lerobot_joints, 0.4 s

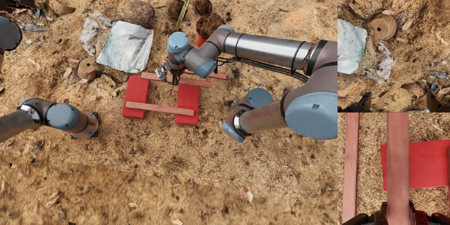R joints 134 -98 129 -120 -90 -31, 174 -81 103, 0 -1 -100, -97 24 0, 35. L joints 71 -127 111 -102 -82 -14, 368 493 412, 49 -2 -87, 3 100 0, 88. Camera -243 -12 978, 27 -2 -96, -9 -100 -1
{"right_j1.pos": 134.4, "right_j2.pos": -98.1, "right_j3.pos": 128.9, "right_j4.pos": -119.9, "right_j5.pos": -90.3, "right_j6.pos": -30.7, "right_grip.pos": 40, "left_j1.pos": 71.3, "left_j2.pos": -127.2, "left_j3.pos": 111.1, "left_j4.pos": -101.6, "left_j5.pos": -81.9, "left_j6.pos": -14.4, "left_grip.pos": 100}

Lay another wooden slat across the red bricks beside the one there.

{"right_j1.pos": 149.4, "right_j2.pos": -85.8, "right_j3.pos": 124.7, "right_j4.pos": -128.4, "right_j5.pos": -89.8, "right_j6.pos": -16.9, "right_grip.pos": 0, "left_j1.pos": 71.3, "left_j2.pos": -127.2, "left_j3.pos": 111.1, "left_j4.pos": -101.6, "left_j5.pos": -81.9, "left_j6.pos": -14.4, "left_grip.pos": 100}
